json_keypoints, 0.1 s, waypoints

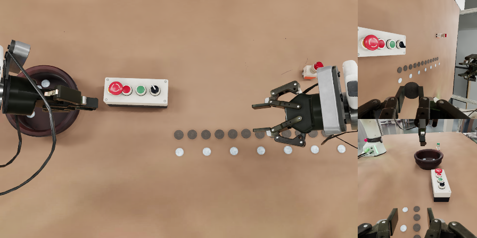R 395 -299 234, -3 86 -51, 100 2 -2, 50. L 420 75 228, 2 -84 -55, 4 -55 84, 26. Camera 267 -113 892, 18 -2 -98, 2 -100 2
{"right": {"points": [398.4, -402.1, 294.9, 360.3, -299.6, 234.3, 430.4, -298.2, 233.2]}, "left": {"points": [417.6, 175.2, 293.2, 421.3, 62.2, 246.9, 419.5, 87.4, 208.2]}}

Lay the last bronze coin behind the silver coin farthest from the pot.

{"right": {"points": [410.3, -359.3, 284.8, 372.9, -249.9, 237.4, 442.5, -248.3, 237.1]}, "left": {"points": [411.9, 146.7, 297.7, 415.5, 33.9, 255.8, 415.3, 42.4, 237.7]}}
